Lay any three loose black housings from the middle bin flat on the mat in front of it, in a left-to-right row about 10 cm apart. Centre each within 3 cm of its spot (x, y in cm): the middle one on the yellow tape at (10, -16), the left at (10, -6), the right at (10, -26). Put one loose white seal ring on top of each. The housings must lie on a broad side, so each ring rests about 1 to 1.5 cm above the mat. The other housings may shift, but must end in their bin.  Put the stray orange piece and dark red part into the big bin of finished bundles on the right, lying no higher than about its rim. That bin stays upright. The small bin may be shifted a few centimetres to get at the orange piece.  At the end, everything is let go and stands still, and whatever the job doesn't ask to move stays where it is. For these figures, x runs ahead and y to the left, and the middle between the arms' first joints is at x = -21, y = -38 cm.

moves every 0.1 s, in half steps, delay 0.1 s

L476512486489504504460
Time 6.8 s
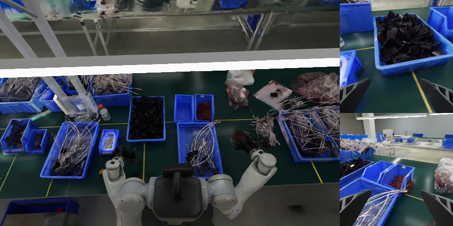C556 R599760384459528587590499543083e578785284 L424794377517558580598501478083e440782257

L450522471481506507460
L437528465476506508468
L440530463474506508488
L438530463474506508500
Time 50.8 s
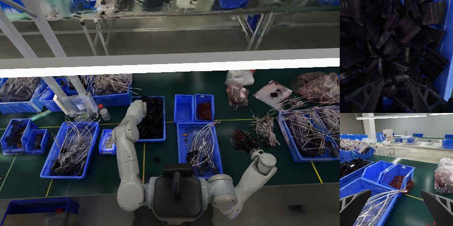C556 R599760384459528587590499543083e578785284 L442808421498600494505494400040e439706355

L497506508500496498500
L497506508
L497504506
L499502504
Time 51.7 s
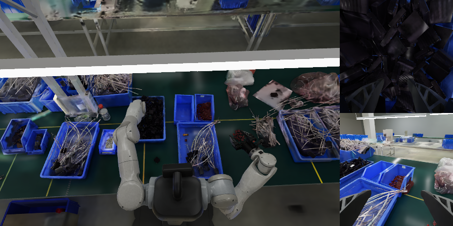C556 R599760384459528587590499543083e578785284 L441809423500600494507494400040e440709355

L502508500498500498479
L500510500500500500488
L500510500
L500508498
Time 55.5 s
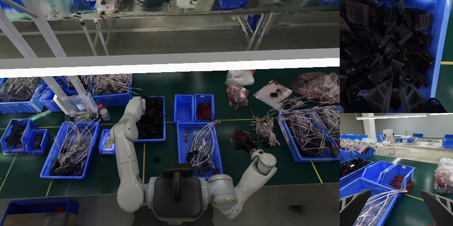C556 R599760384459528587590499543083e578785284 L443798420500600493507493400009e439697352

L501490474513504498492
L502482445527508497492
L505484436521508498492
L513494429519510497492
L509490428525512496492
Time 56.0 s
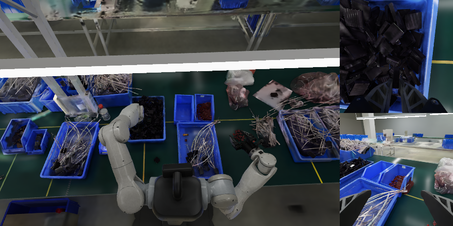C556 R599760384459528587590499543083e578785284 L443795413502599510503510401009e431683344

L508492434519510495492e445460442
L509502435519510495492e445476446
L510502433527510495492
L509504437521508498492
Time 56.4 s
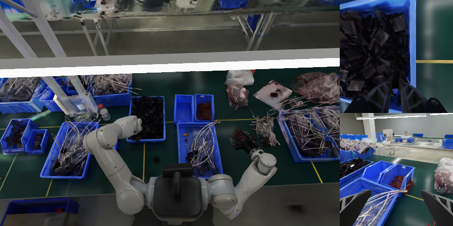C556 R599760384459528587590499543083e578785284 L443794401505596528497528404009e420676332

L511512437521510498492
L507516436527512497492
L508518434519508495492e451514465
L511522439521508496492e450528473
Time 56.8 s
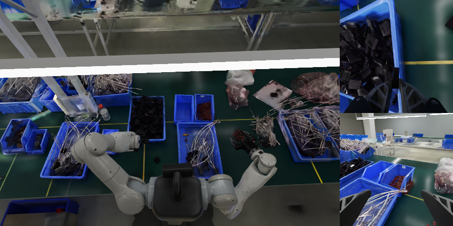C556 R599760384459528587590499543083e578785284 L444796389509589544491545411009e412675324

L508528443529510495492
L508532441517508495492
L508536445517508495492
L507540450527510497492
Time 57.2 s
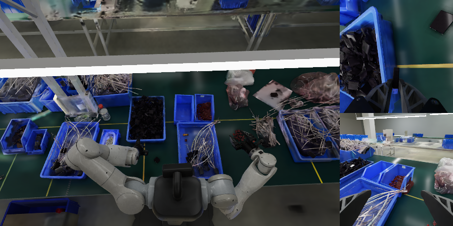C556 R599760384459528587590499543083e578785284 L445801380515579559487561422009e403682321

L503542446519506497492
L505540450519508495492e463578504
L506542452525510496492
L497546451519506497492
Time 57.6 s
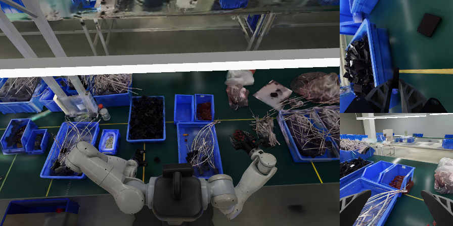C556 R599760384459528587590499543083e578785284 L446808371521566572484575436009e397696322

L499540471511504498492
L500536488506502499492
L501530494506502499492
L499524494
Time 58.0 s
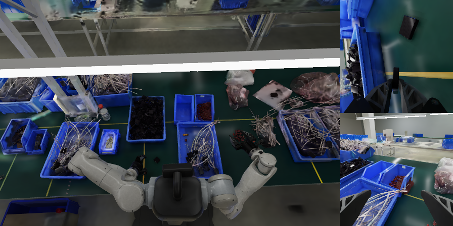C556 R599760384459528587590499543083e578785284 L446816365524560576483580442009e393709322

L499518496e492528490
L500514498504500501492e492524490
L500512498
L502510498
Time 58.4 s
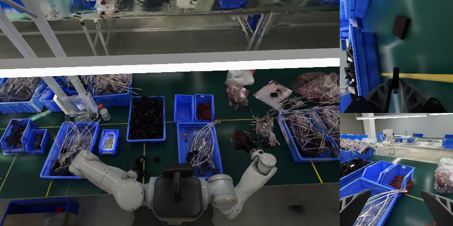C556 R599760384459528587590499543083e578785284 L446820364524559577483581444009e392715321

L502508500502502498492
L500510500
L500510498
L502504500
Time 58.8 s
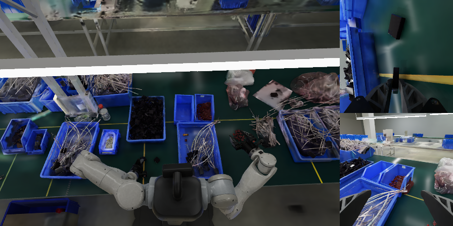C556 R599760384459528587590499543083e578785284 L446822364525558578483581445009e392717322

hold
hold
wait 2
L502502500502500500524
L502502500502500500524
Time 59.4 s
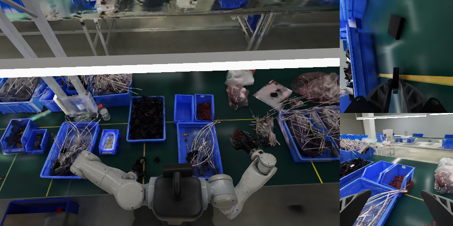C556 R599760384459528587590499543083e578785284 L446822364525558578483582445011e392718322

L500500500500500500518
hold
hold
hold
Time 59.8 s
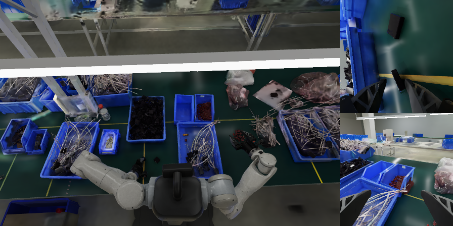C556 R599760384459528587590499543083e578785284 L446822364525558578483582445032e392718322

hold
L495500481
L490500464
L488482465487500504500
L491458480474500508500
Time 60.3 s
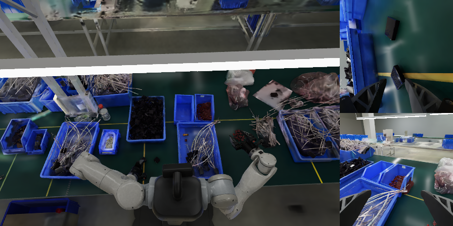C556 R599760384459528587590499543083e578785284 L444822359524559577482581443032e391717320

L494440521482486497500
L492440545492472486500e489442457
L490444557497468483500e483464446
L487446561497466483500
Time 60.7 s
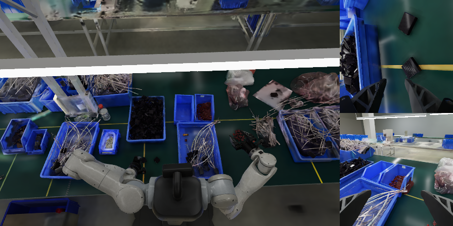C556 R599760384459528587590499543083e578785284 L442812364517567572493574433032e391702316

L487446563497466481500
L491444563497466481500
L491448565497466481500
L491450565497468481500
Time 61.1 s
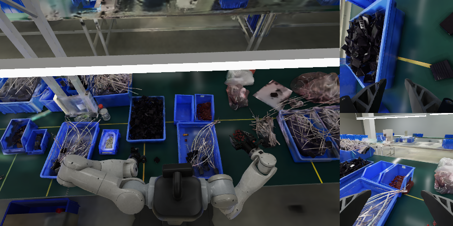C556 R599760384459528587590499543083e578785284 L439802375507569572520570431032e389699308

L484458568499468484500
L481464572499466484500e487538492
L488482543498478489500e492530499
L488488545498480489500
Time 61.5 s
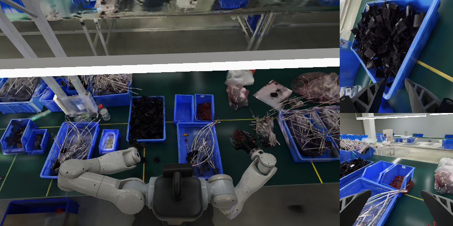C556 R599760384459528587590499543083e578785284 L437794388500570571543565437032e387703305

L484490558496472487500
L485486548499480492500
L488494547497480491500
L483500560496472487500
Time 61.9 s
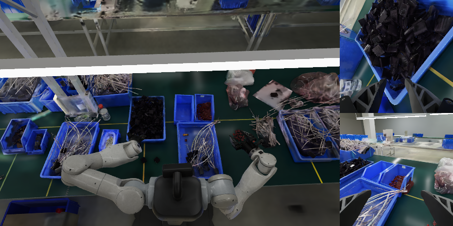C556 R599760384459528587590499543083e578785284 L434793397494572569557559443032e388703311

L484492554501480492500
L483498550498480489500
L483502560497472485500
L484496554499478492500
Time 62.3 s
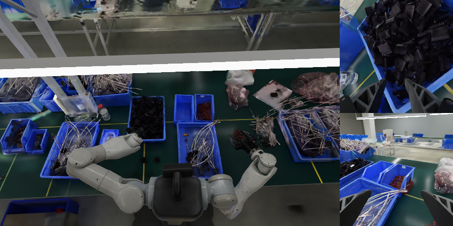C556 R599760384459528587590499543083e578785284 L432793407489575565571552453032e392702319

L483500552497478491500
L483502562496472487500
L485498552500480490500
L483502552500478490500
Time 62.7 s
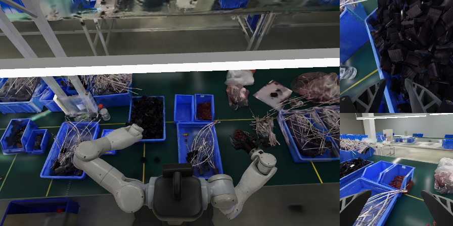C556 R599760384459528587590499543083e578785284 L430793418485577561582545464032e398702328

L481508562496470487500
L485500552499480492500
L481504551497478491500
L483512560495472485500
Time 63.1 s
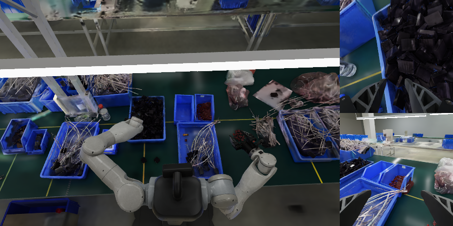C556 R599760384459528587590499543083e578785284 L427794428481580557590537477032e403704334

L485502552500480490500
L479506549499478492500
L484514558496470487500e559512547
L485508550498478489500e552504538
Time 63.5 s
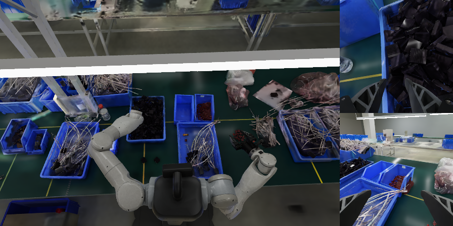C556 R599760384459528587590499543083e578785284 L425797438480584551596528492032e410707342

L475502548499480494500
L479510547497478491500
L487508549500478490500
L485502530501486494500
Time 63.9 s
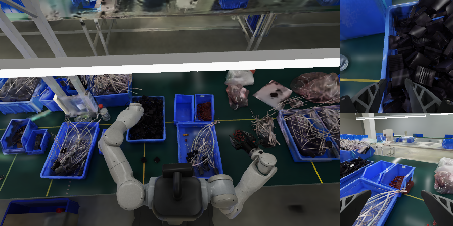C556 R599760384459528587590499543083e578785284 L423799448478586546598521506032e421711349

L488508520501490496500e536508516
L493514517499492496500e540510517
L491510519500494500500
L485510514500492500500
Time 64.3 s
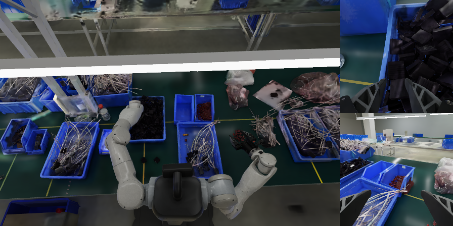C556 R599760384459528587590499543083e578785284 L422801452478587544598518513032e428714353

L492512511
L496506511500496498500
L496504510
L497506508500496498500e525508508
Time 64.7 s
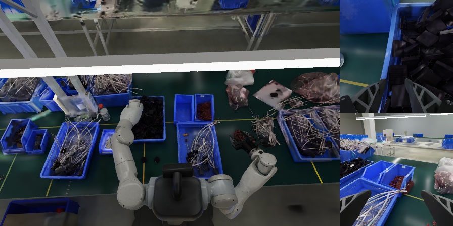C556 R599760384459528587590499543083e578785284 L421803454477588543597517516032e432718354

L497506508e527510509
L492500511500498500500
L493500505
L493498503
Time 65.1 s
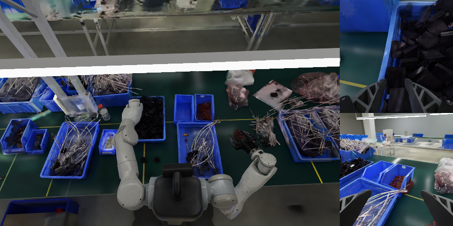C556 R599760384459528587590499543083e578785284 L421805455479588542597515518032e436720355

L496498501
hold
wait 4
L500502502502500500509
L502508502504500501509
